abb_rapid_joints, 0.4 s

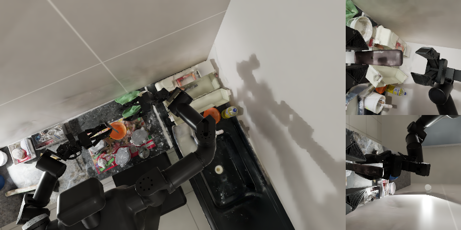R joints -62 -78 86 -96 -68 -25 67, 380 -193 375, -2 98 -21, 100 2 0, 45. L joints -16 38 -36 -123 38 33 -32, 359 -81 300, 14 -95 -28, -97 -19 17, 25. Camera 134 -370 1490, 13 -5 -99, -39 -92 0
T_ROB_R: MoveAbsJ [-62.1,-78.2,86.3,-95.6,-68.0,-24.8,66.9], vmax, fine, tool0;
T_ROB_R: g_MoveTo 44.6;
T_ROB_L: MoveAbsJ [-16.1,38.0,-36.2,-122.6,38.2,32.5,-31.8], vmax, fine, tool0;
T_ROB_L: g_MoveTo 24.8;

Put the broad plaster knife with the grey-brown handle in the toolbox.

T_ROB_R: g_MoveTo 45.0;
T_ROB_L: MoveAbsJ [-20.0,36.0,-38.7,-119.9,35.3,30.6,-34.6], vmax, fine, tool0;
T_ROB_L: g_MoveTo 0.0;
